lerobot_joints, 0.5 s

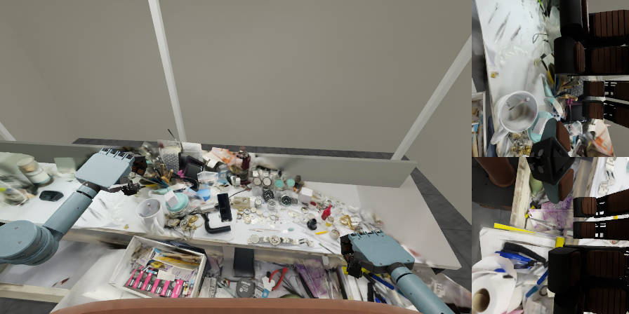R joints 125 -33 -19 122 -53 -79 -68, 314 -345 76, -25 5 -97, -90 36 25, 17, tips -72 -79 102, -71 -103 106, -49 -116 106, -14 -81 61, 5 -92 52. L joints -152 -36 0 118 46 -56 80, 508 330 249, 26 3 -97, 96 11 26, 36, tips -73 78 104, -75 121 111, -53 135 111, -12 83 62, 8 92 53. Torso joints 254. Base. Camera 57 0 704, 78 1 -63, 1 -100 -1
{"right_j1.pos": 124.9, "right_j2.pos": -32.5, "right_j3.pos": -18.9, "right_j4.pos": 122.0, "right_j5.pos": -53.2, "right_j6.pos": -78.5, "right_j7.pos": -68.4, "right_grip.pos": 12, "right_thumb_x.pos": -71.7, "right_thumb_y.pos": -79.0, "right_thumb_z.pos": 102.3, "right_index_x.pos": -70.7, "right_index_y.pos": -103.3, "right_index_z.pos": 106.5, "right_middle_x.pos": -49.2, "right_middle_y.pos": -116.3, "right_middle_z.pos": 106.4, "right_ring_x.pos": -14.1, "right_ring_y.pos": -81.3, "right_ring_z.pos": 61.2, "right_little_x.pos": 5.4, "right_little_y.pos": -91.6, "right_little_z.pos": 51.9, "left_j1.pos": -151.8, "left_j2.pos": -36.2, "left_j3.pos": -0.2, "left_j4.pos": 117.6, "left_j5.pos": 46.4, "left_j6.pos": -55.9, "left_j7.pos": 80.1, "left_grip.pos": 24, "left_thumb_x.pos": -72.7, "left_thumb_y.pos": 78.1, "left_thumb_z.pos": 104.4, "left_index_x.pos": -74.6, "left_index_y.pos": 121.3, "left_index_z.pos": 110.7, "left_middle_x.pos": -52.8, "left_middle_y.pos": 135.1, "left_middle_z.pos": 110.7, "left_ring_x.pos": -12.1, "left_ring_y.pos": 82.7, "left_ring_z.pos": 61.5, "left_little_x.pos": 8.3, "left_little_y.pos": 91.6, "left_little_z.pos": 52.6, "t1.pos": 253.9, "forward.pos": 0.0, "left.pos": 0.0, "turn_left.pos": 0.0}

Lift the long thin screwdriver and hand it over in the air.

{"right_j1.pos": 121.6, "right_j2.pos": -39.2, "right_j3.pos": -16.2, "right_j4.pos": 108.3, "right_j5.pos": -58.3, "right_j6.pos": -82.3, "right_j7.pos": -64.6, "right_grip.pos": 13, "right_thumb_x.pos": -71.7, "right_thumb_y.pos": -79.3, "right_thumb_z.pos": 102.0, "right_index_x.pos": -70.4, "right_index_y.pos": -102.6, "right_index_z.pos": 106.1, "right_middle_x.pos": -48.9, "right_middle_y.pos": -115.6, "right_middle_z.pos": 106.1, "right_ring_x.pos": -14.1, "right_ring_y.pos": -81.4, "right_ring_z.pos": 61.5, "right_little_x.pos": 5.4, "right_little_y.pos": -91.8, "right_little_z.pos": 52.7, "left_j1.pos": -151.8, "left_j2.pos": -36.2, "left_j3.pos": -0.2, "left_j4.pos": 117.6, "left_j5.pos": 46.4, "left_j6.pos": -55.9, "left_j7.pos": 80.1, "left_grip.pos": 25, "left_thumb_x.pos": -72.5, "left_thumb_y.pos": 78.2, "left_thumb_z.pos": 104.2, "left_index_x.pos": -74.5, "left_index_y.pos": 121.0, "left_index_z.pos": 110.6, "left_middle_x.pos": -52.5, "left_middle_y.pos": 134.4, "left_middle_z.pos": 110.5, "left_ring_x.pos": -12.1, "left_ring_y.pos": 82.9, "left_ring_z.pos": 62.0, "left_little_x.pos": 8.3, "left_little_y.pos": 91.6, "left_little_z.pos": 52.7, "t1.pos": 253.9, "forward.pos": 0.0, "left.pos": 0.0, "turn_left.pos": 0.0}
